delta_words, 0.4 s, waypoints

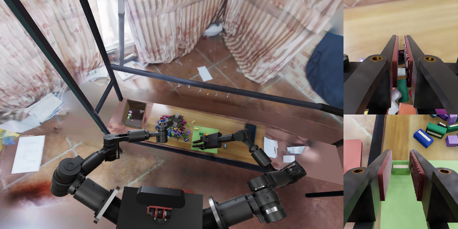R 190 1391 488, -65 75 12, 16 -1 99, 22. L 98 1413 715, 38 73 57, 87 -6 -49, 7. Camera 1435, 2 89 46, 100 -2 0

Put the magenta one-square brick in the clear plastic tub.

R right 3 down 15 near 4 tipaway 0 close 2 L right 0 tipaway 0 close 3
